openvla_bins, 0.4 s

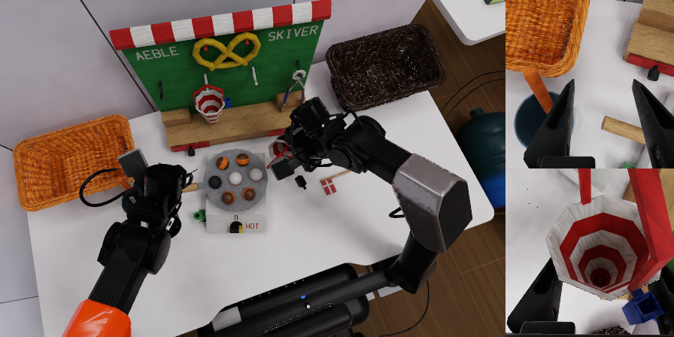R 89 -54 790, -48 -1 88, -49 -82 -28, 58. L -225 13 694, -41 -48 78, 87 -46 18, 47. Camera 845, 0 -27 -96

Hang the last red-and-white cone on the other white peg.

110 115 119 96 97 213 46 94 157 128 108 149 124 99
